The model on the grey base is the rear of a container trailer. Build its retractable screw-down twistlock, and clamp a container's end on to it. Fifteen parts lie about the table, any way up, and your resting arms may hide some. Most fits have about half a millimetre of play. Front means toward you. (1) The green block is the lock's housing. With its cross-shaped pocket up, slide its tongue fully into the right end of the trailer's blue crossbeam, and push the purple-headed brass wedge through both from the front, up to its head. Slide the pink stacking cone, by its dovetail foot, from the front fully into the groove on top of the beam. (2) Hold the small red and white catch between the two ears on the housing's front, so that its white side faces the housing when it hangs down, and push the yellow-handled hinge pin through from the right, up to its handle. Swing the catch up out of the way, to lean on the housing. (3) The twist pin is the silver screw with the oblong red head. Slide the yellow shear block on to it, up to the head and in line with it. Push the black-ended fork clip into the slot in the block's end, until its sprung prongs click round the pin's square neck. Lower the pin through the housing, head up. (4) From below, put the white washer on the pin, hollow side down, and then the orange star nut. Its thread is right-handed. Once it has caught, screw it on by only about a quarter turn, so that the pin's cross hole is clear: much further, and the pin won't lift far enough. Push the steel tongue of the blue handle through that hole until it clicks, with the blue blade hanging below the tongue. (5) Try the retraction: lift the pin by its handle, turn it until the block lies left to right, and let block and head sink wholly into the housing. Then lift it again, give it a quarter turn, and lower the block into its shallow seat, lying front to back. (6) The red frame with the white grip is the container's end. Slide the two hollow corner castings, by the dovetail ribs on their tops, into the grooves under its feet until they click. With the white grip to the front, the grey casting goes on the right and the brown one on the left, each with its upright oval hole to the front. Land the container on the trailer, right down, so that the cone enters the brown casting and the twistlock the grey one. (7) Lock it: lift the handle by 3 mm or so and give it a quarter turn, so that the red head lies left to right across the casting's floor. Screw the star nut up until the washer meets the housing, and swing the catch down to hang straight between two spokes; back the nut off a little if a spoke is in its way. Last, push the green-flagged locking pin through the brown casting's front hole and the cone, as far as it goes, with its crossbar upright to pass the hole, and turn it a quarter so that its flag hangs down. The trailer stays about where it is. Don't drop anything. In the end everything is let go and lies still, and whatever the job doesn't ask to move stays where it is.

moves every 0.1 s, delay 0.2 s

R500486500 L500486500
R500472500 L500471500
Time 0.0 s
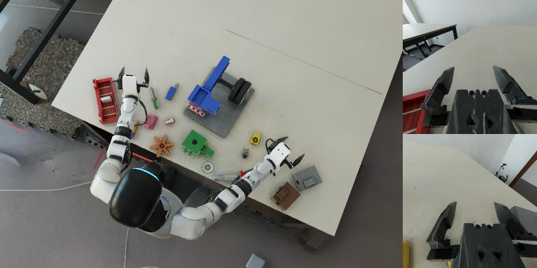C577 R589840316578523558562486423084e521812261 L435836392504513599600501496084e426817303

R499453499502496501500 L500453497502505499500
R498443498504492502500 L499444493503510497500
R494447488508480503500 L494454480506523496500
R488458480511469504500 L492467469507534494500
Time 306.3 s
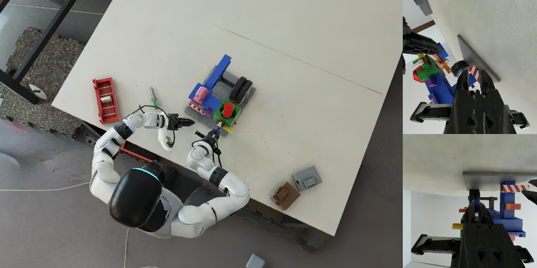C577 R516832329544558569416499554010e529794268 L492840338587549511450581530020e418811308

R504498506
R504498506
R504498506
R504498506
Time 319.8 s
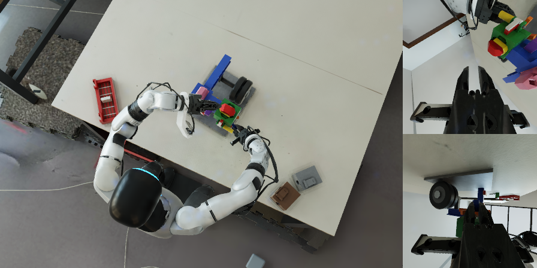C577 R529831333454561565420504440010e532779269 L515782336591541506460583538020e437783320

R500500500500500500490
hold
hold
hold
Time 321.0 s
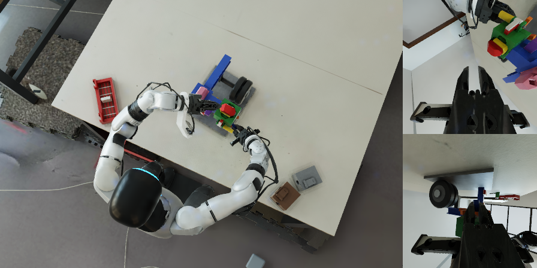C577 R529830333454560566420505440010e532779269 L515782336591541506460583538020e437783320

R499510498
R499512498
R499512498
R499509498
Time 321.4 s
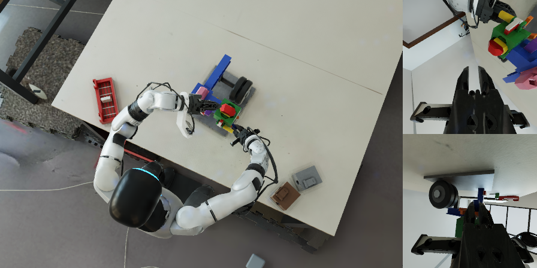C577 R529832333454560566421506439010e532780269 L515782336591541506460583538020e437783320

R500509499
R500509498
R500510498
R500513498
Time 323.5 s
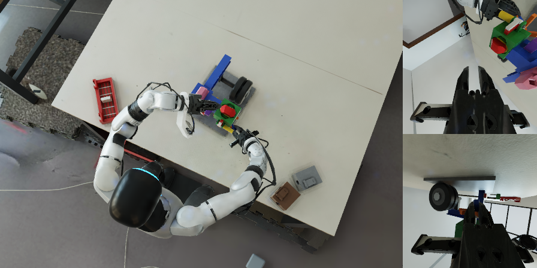C577 R529835333454556569420509440010e531784269 L515782336591541506460583538020e437783320

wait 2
R500500498
R500498496
R499498496
R499499497
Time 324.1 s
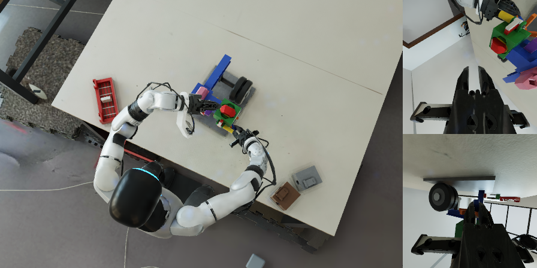C577 R529835333455556569420508441010e531784269 L515782336591541506460583538020e437783320

R500500497
R501500497
R500500497
R500500498
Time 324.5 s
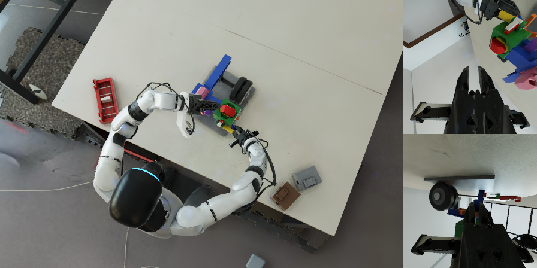C577 R529834333455556570420508441010e532783269 L515782336591541506460583538020e437783320

R500501498
hold
hold
R500504498
R500506498
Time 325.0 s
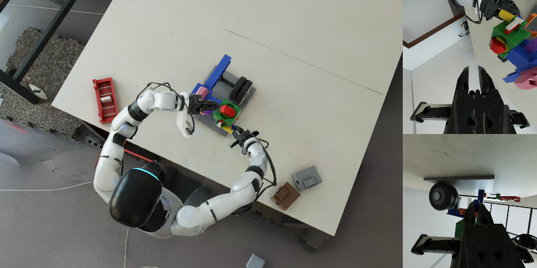C577 R529834333455556569420509441010e532783269 L515782336591541506460583538020e437783320

R500507498
R499509498
R499510498
R500512497
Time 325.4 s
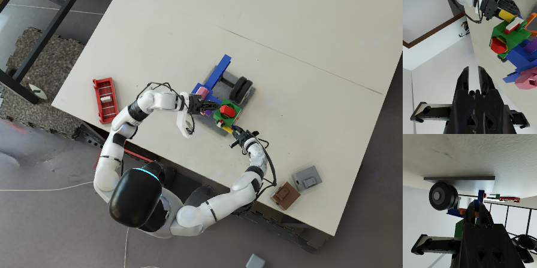C577 R529835333455555570421510440010e532784269 L515782336591541506460583538020e437783320

R500514497
R500517496497502501490
R500500500500500500490
hold
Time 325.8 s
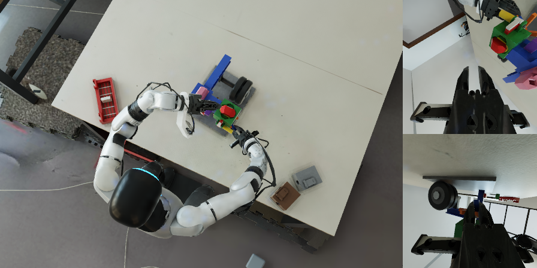C577 R529835333454554571421512439010e531786269 L515782336591541506460583538020e437783320

hold
hold
R500502500
R499504498500502500491
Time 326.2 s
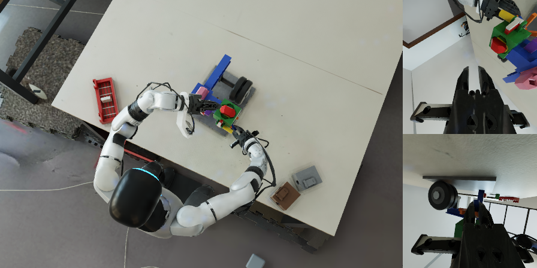C577 R529835333454554570421512439010e531786269 L515782336591541506460583538020e437783320

R499506496501504500491
R499507496500504500491
R499508496499505500491
R499511496498506500491
R498513496498507500491
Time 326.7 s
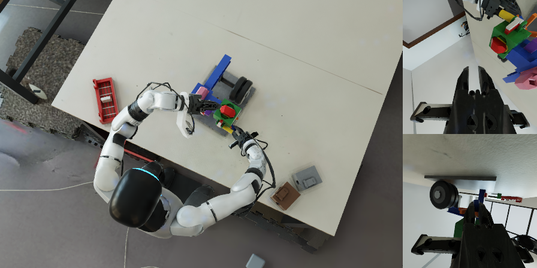C577 R529835333456552573419513443010e532785268 L515782336591541506460583538020e437783320

R499515496497507500491
R500500500500500500491
R500500500500500500491
hold
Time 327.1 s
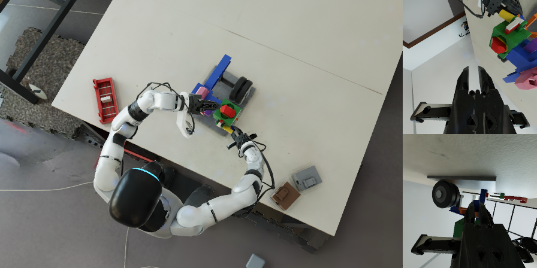C577 R528835333460550577416514447010e533784267 L515782336591541506460583538020e437783320

hold
hold
hold
R500500498
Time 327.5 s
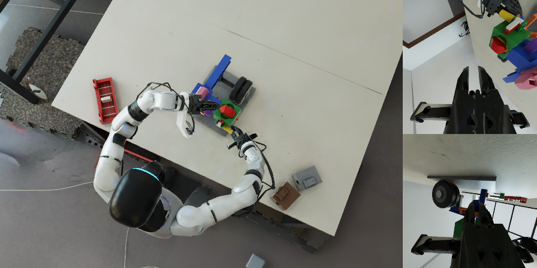C577 R528835333460550577416514447010e533784267 L515782336591541506460583538020e437783320

R500499496
R500499496
R500500497
R500500498
R500501498
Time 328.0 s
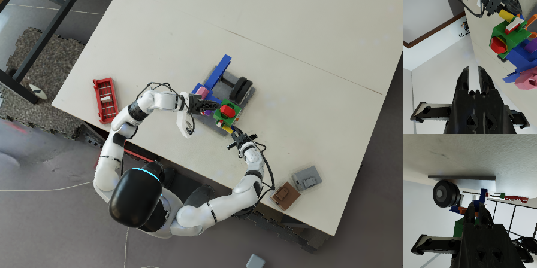C577 R528835332461550577416514448010e533783267 L515782336591541506460583538020e437783320

R500500498
R500500498
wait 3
R500504498
R499507498
R499506498
R499509498
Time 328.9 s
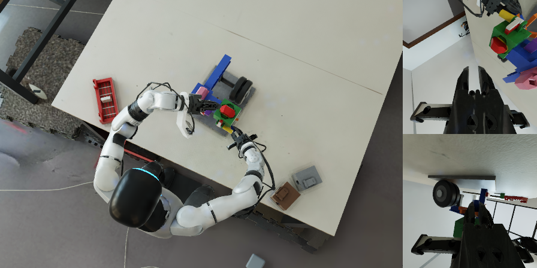C577 R528835332460550577416514448010e533783266 L515782336591541506460583538020e437783320

R499511498
R500513498
R500515497497500501491
R500500500500500500491
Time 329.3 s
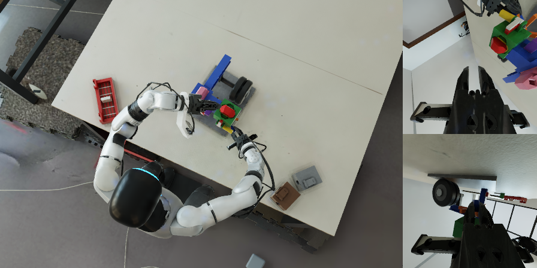C577 R528835333460548578417516447010e533784267 L515782336591541506460583538020e437783320

R500500500
R499502499
R500502500
R500502500
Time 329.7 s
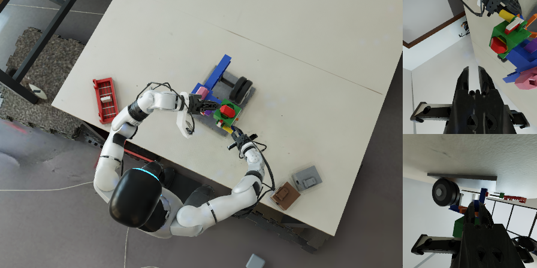C577 R528835333459548578417516447010e533785267 L515782336591541506460583538020e437783320

R499505498
R499507497500500500490
R499507497
R499510497
R500512497
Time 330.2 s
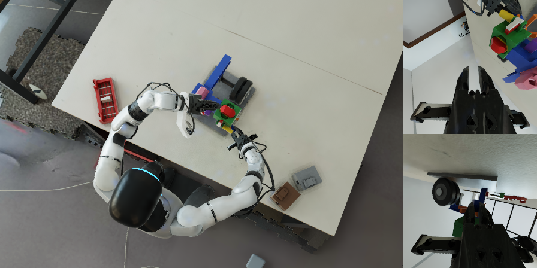C577 R528835333459546579417517447010e533785266 L515782336591541506460583538020e437783320

R500514497
R500516497496500501490
R500500500500500500490
R500500500
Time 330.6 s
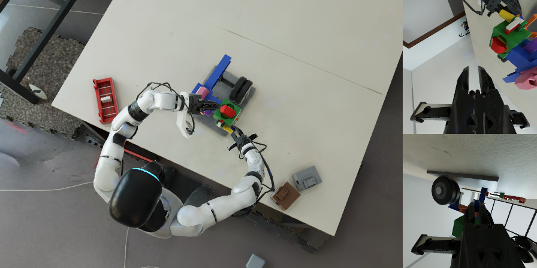C577 R528835333458544579418519446010e532787267 L515782336591541506460583538020e437783320

R499503499
R500503500
R500503500
R500501498
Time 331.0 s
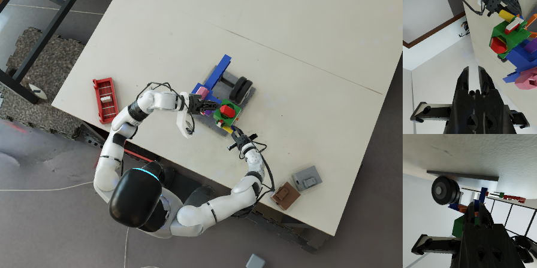C577 R528835333458545579418519446010e532787266 L515782336591541506460583538020e437783320

R499500496
R499500496
R499501497
R500501498
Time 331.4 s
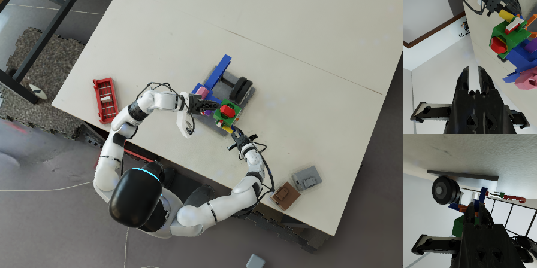C577 R528835332459545580417519447010e533786266 L515782336591541506460583538020e437783320

R500501498
hold
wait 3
R500502499500499500514
R500503500500500500508
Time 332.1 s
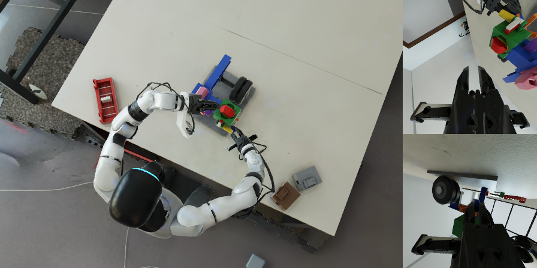C577 R528835332459545580417519447010e533786266 L515782336591541506460583538020e437783320

R501502501495501501500
R499500502491501503500
R498501501488501504500
R500501501488502505500
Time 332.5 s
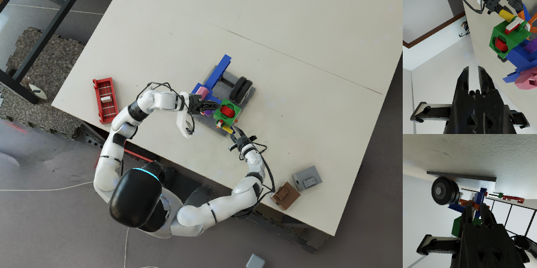C577 R528835332458547578418518445018e533785266 L515782336591541506460583538020e437783320

R501500501488502504500
R501499501488502504500
R501499501492502503500
R500500502496501502500
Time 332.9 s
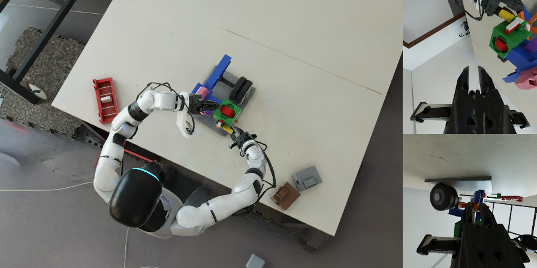C577 R528835331456557569418505444018e533782268 L515782336591541506460583538020e437783320

R499500502
R500499503
R499499503
R500499503
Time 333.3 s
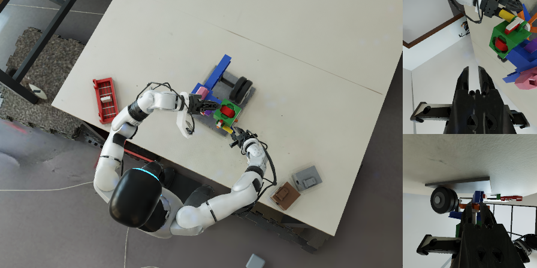C577 R528835331456559567418502443018e532781268 L515782336591541506460583538020e437783320

R499499502
R499498502
R499499502
hold
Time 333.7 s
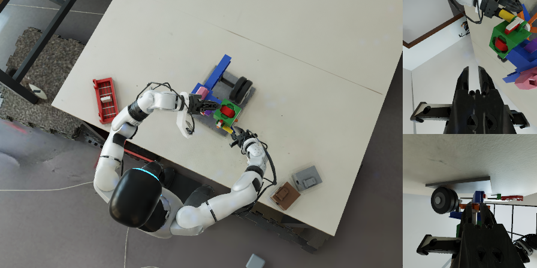C577 R528835331456559567417502444018e532781269 L515782336591541506460583538020e437783320

hold
hold
hold
R500502500
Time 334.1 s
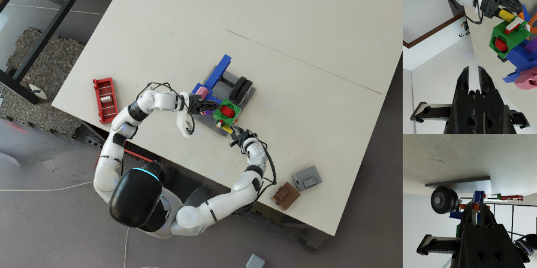C577 R528835332456559567417502444018e532781269 L515782336591541506460583538020e437783320

R499505500
R499506499
R500507499
R501508498500501501500
R501508498
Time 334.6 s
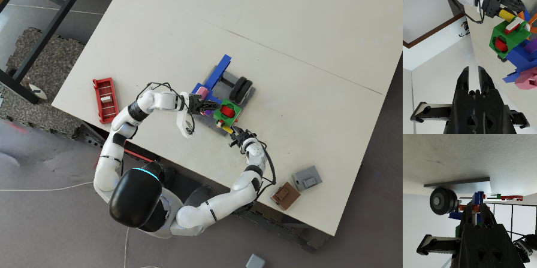C577 R528836332455559567417502444018e532782269 L515782336591541506460583538020e437783320

R501508497
R501509497
R501509497
R501506498
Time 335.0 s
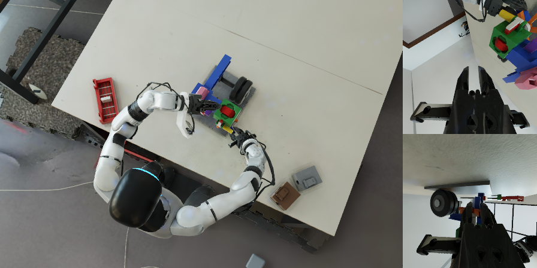C577 R528838332455558568417501444018e531784269 L515782336591541506460583538020e437783320

R502503498
R501503498
R501503497
R501503498
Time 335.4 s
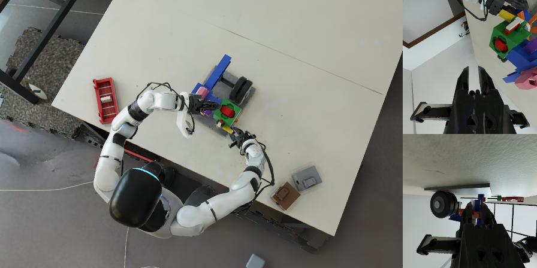C577 R528840332455558568417502444018e531786269 L515782336591541506460583538020e437783320

R501502498
hold
hold
hold
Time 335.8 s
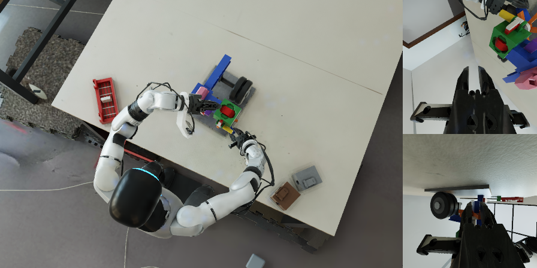C577 R528840331455558568417501444018e531786269 L515782336591541506460583538020e437783320

R500500500499499500482
R500500500499499500482
R501500500500500500490
R499500500500500500491
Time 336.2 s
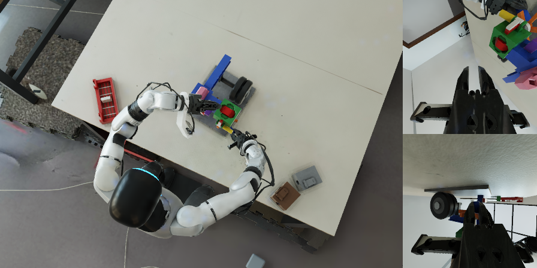C577 R528840331455558568417501444010e531786269 L515782336591541506460583538020e437783320

R499500500500500500491
hold
hold
hold
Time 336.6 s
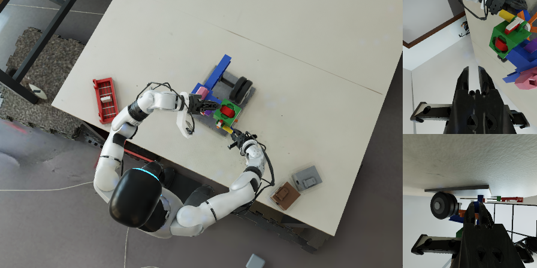C577 R528840331455558568417501444010e531786269 L515782336591541506460583538020e437783320

hold
R499500501
R499500502
R499497502
R499494501
R499493501
R500491501
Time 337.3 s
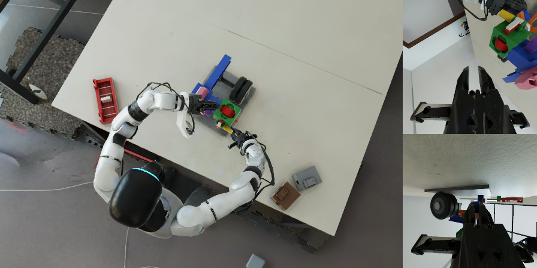C577 R528840331455559567417500444010e531785269 L515782336591541506460583538020e437783320

R500488502
R499487503
R499486504503499500491
R499486504503499500491
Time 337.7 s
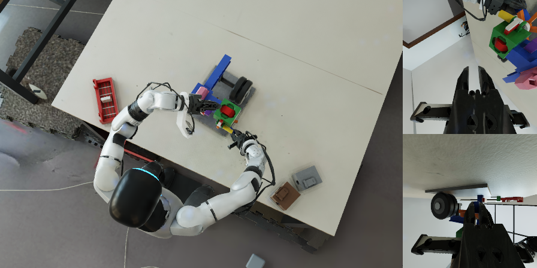C577 R528839331456560566417499445010e532783269 L515782336591541506460583538020e437783320

R499487503503499500491
R500487502
R500487501
R500500500500500500491
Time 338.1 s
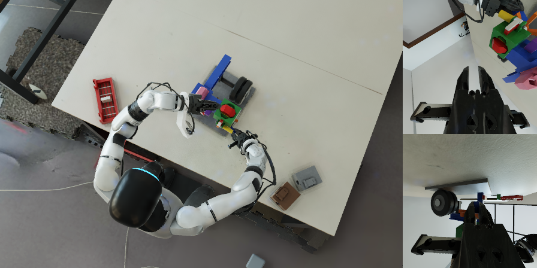C577 R528836331456560566416499445010e532781268 L515782336591541506460583538020e437783320

R500500500
hold
hold
R500498501
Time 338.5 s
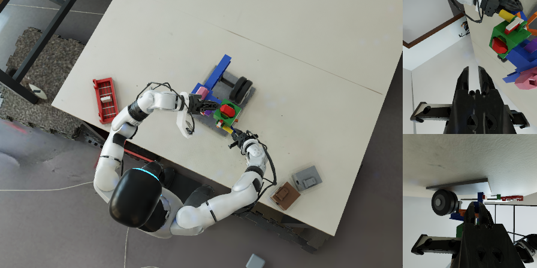C577 R528836330456561566416500445010e532780268 L515782336591541506460583538020e437783320

R499501501502500501490
R499504502503500501490
R498506502504500501490
R498506502503500500490
R498506502
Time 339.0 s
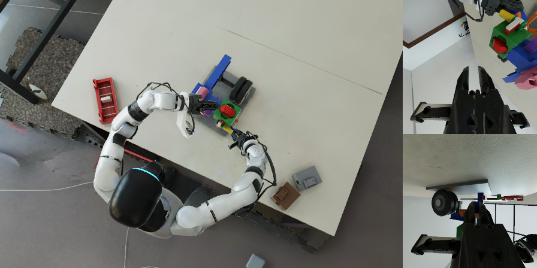C577 R528838330456559567416500445010e532782268 L515782336591541506460583538020e437783320

R498505502
R499502502
R499500502
R499499502
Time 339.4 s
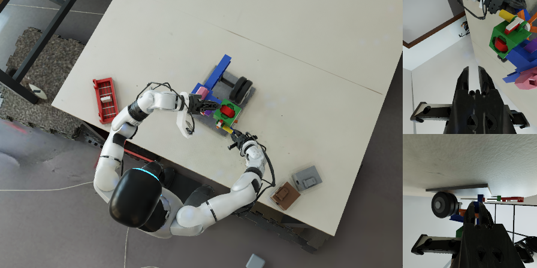C577 R528839330456559568416501445010e532784268 L515782336591541506460583538020e437783320

R499499502
R499499502
hold
hold
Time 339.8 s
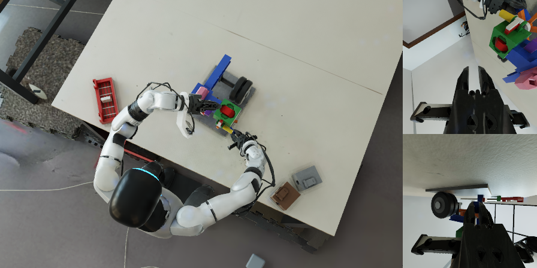C577 R528840330456559568416501445010e532784269 L515782336591541506460583538020e437783320

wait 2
R500498501501500500514
R500498501500500500508
R501499501500501500505
R502501500
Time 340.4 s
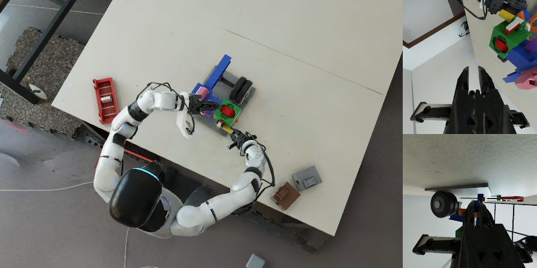C577 R528839331456558569417501445015e532784269 L515782336591541506460583538020e437783320

R502501500
R502500500
hold
hold
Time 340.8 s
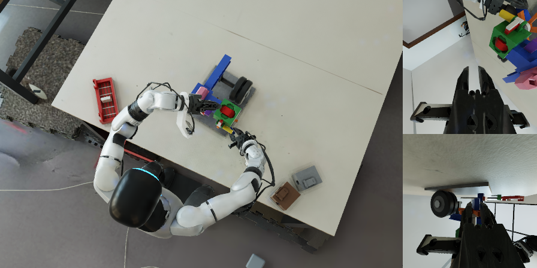C577 R528839331456558569416501445018e532784269 L515782336591541506460583538020e437783320

hold
R501500500500500500482
R501500500500500500482
R501500500500500500491
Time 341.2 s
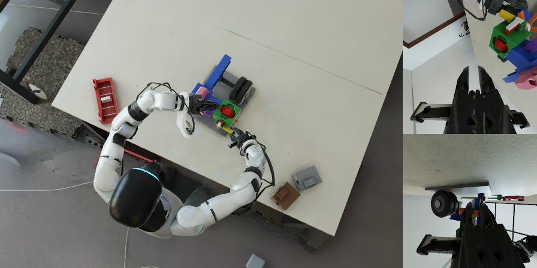C577 R528839331456558569416501446010e532784269 L515782336591541506460583538020e437783320

R500501500500500500491
R500501500500500500491
hold
hold
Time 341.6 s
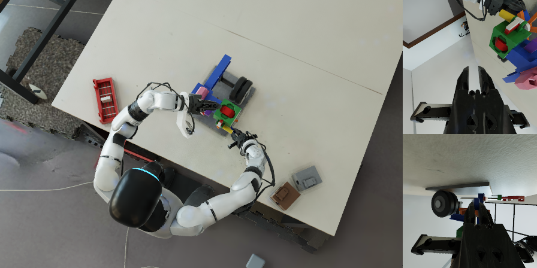C577 R528839331456558569416501445010e532784269 L515782336591541506460583538020e437783320

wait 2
R499498501
R498496503
R498496503
R500493503
R500490502
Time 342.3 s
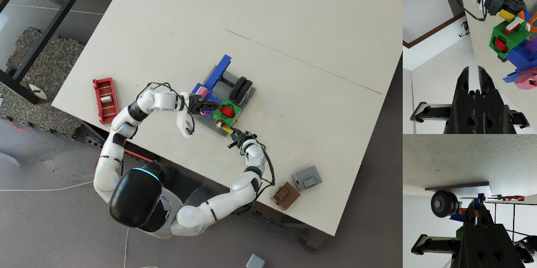C577 R528839332456558568416500446010e532784269 L515782336591541506460583538020e437783320

R499489502
R500488502
R500489502
R500489502
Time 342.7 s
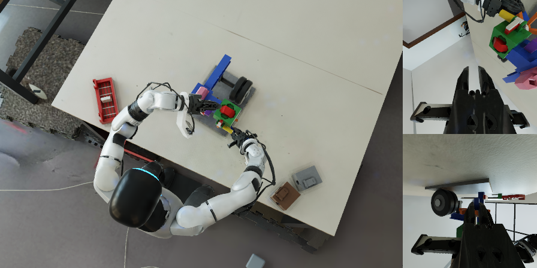C577 R528837332456558568416499446010e532782269 L515782336591541506460583538020e437783320

R500489502
R500488501
R500489501
R500489500
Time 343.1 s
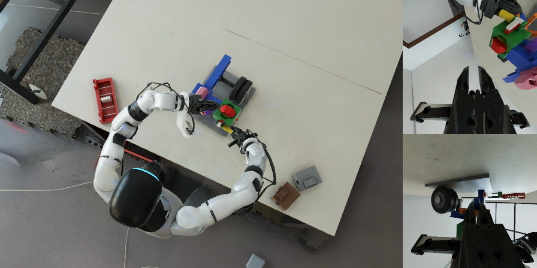C577 R528834332456558568416499446010e532779268 L515782336591541506460583538020e437783320

R501490500
R501491500
R500490501
R500489501
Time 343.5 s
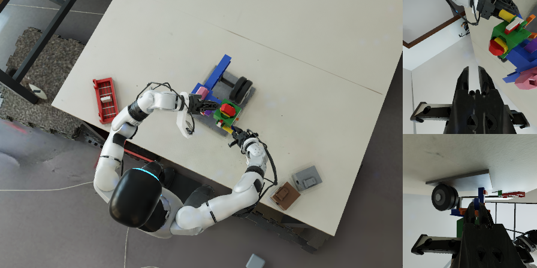C577 R528832331456558568416499446010e533777267 L515782336591541506460583538020e437783320

R500491501
R500494501
R500495501
R501495502
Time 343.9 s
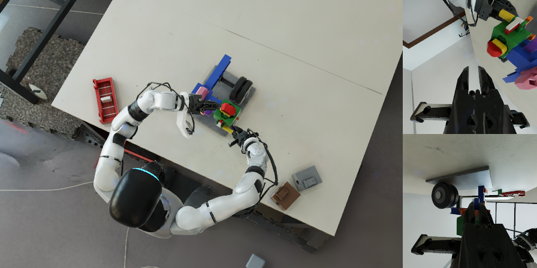C577 R528830331456558568416499446010e533776267 L515782336591541506460583538020e437783320

R501495502
R501495502
R500496501
R500497501
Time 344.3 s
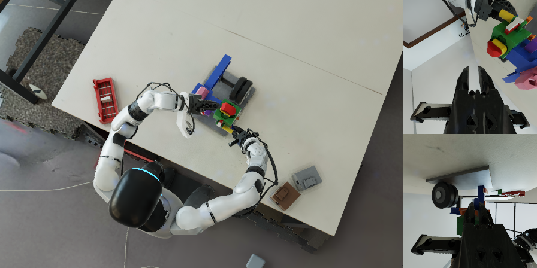C577 R528830331456558568416500446010e533776267 L515782336591541506460583538020e437783320

R500498501
hold
hold
hold
